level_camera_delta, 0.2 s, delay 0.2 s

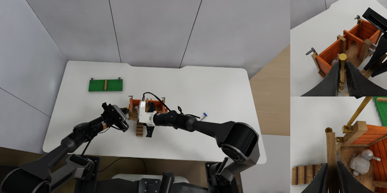R -17 843 259, -63 74 23, 9 -23 97, 11. L -85 777 280, 65 50 58, 67 0 -75, 8. Camera 968, 1 91 42, 100 -1 0

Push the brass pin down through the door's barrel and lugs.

R500502511499499501489 L500500500500500500492
